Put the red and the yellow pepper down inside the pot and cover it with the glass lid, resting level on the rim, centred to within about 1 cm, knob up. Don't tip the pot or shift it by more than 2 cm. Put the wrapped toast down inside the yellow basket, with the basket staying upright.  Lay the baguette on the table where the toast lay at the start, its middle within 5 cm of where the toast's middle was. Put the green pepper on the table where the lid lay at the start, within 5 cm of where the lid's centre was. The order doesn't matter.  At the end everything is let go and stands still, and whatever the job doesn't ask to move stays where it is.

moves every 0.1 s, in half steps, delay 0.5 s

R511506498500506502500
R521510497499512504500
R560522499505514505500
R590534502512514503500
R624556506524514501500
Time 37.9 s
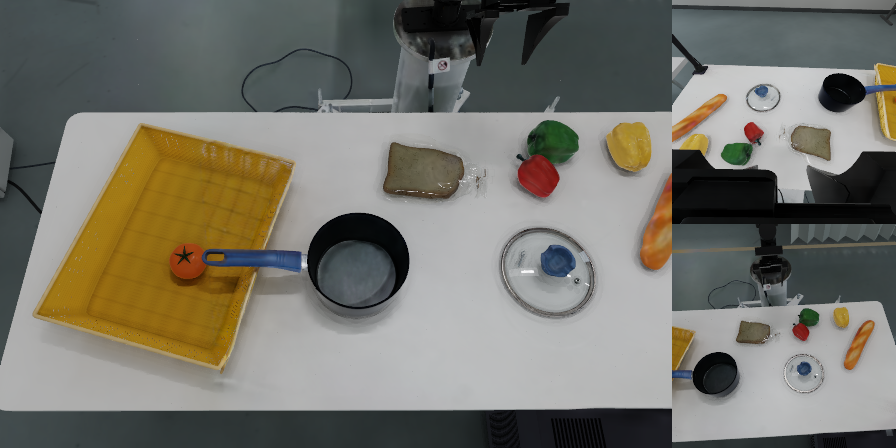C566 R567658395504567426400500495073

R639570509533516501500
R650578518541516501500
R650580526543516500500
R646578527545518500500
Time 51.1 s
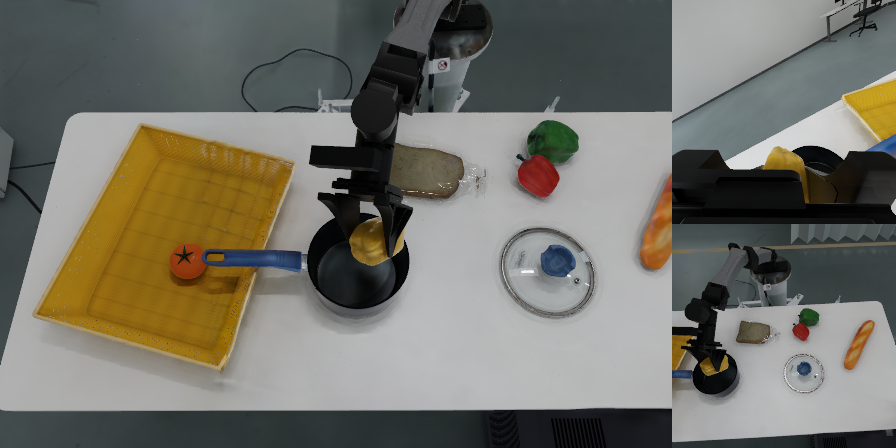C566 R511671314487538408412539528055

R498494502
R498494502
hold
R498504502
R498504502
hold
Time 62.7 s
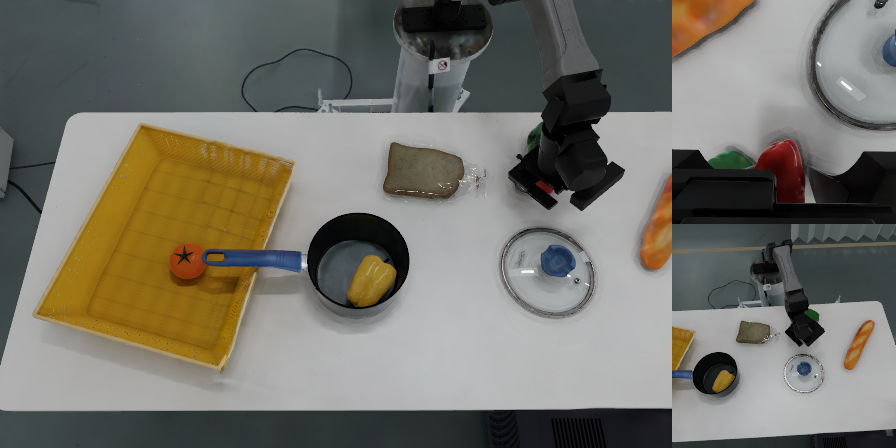C566 R597711370529595494422520440074

R509496496497500495500
R509496496497498495500
R509496496497498495500
R509496496497498495500
R509496496
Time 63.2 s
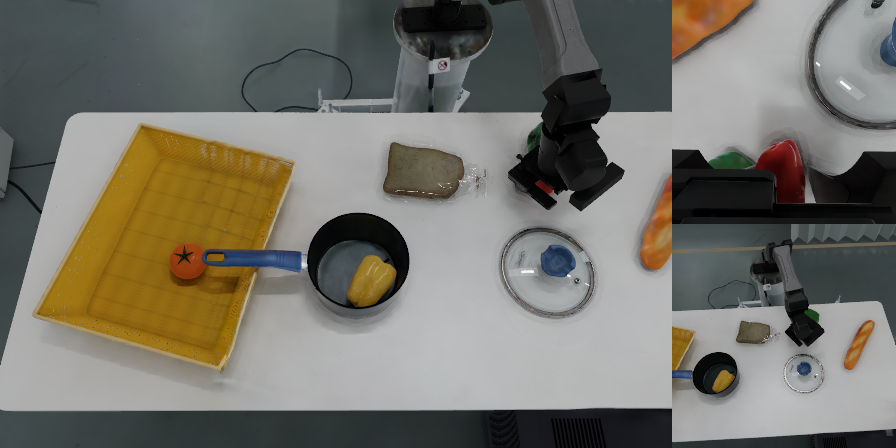C566 R597711370529595494422520441074

R509496496
R507496495
R505496497
R496498501
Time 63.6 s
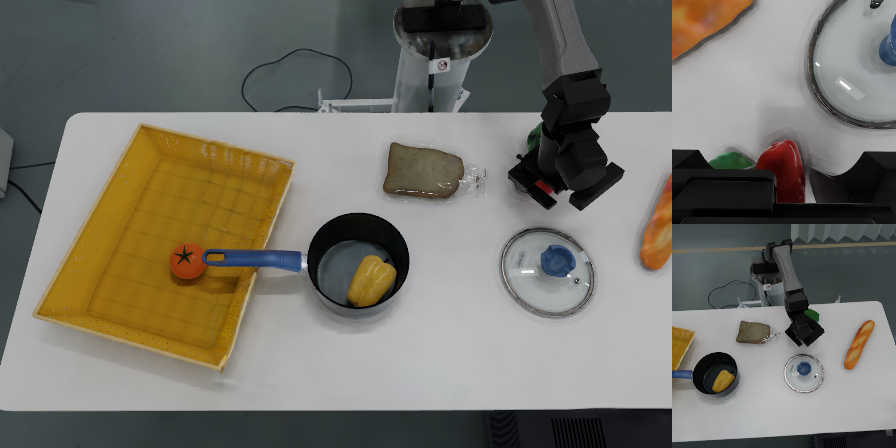C566 R597711370530595494422520441074

R482500508505502507500
R475500509504504509500
R475500509504504509500
R477500509504504509500
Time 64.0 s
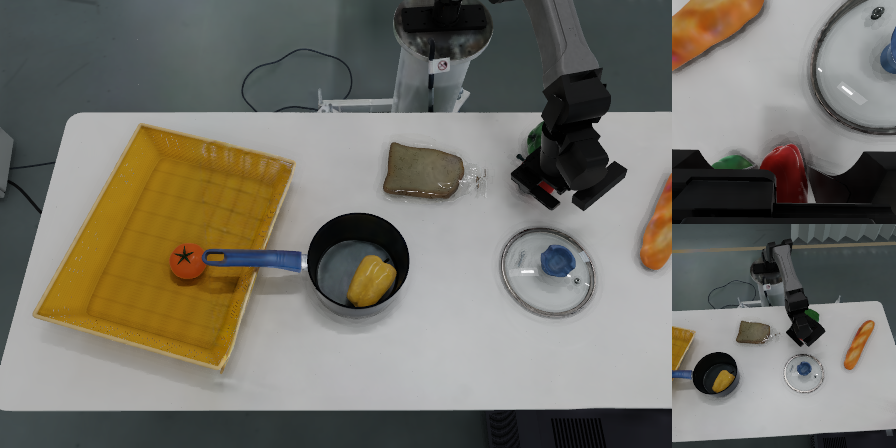C566 R599711369534594492423523440074

R482500508505502507500
R486500507503502505500
R489498502
R492498500
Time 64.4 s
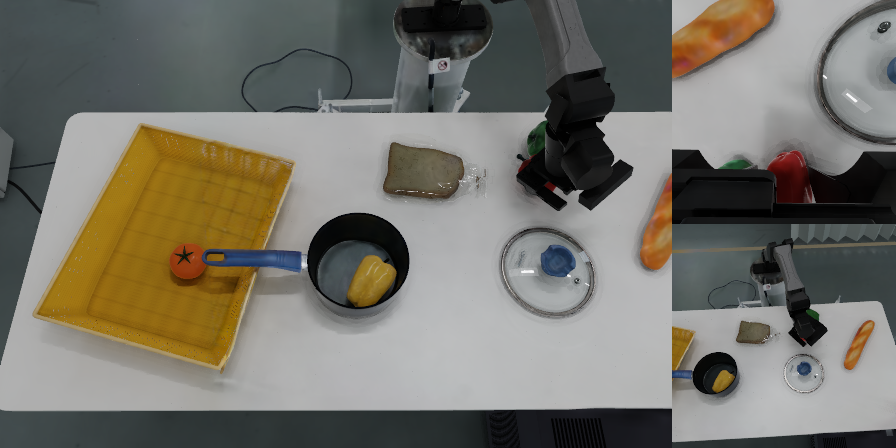C566 R601711368535593491424523439074

R494498501
R496498499
hold
R504498499
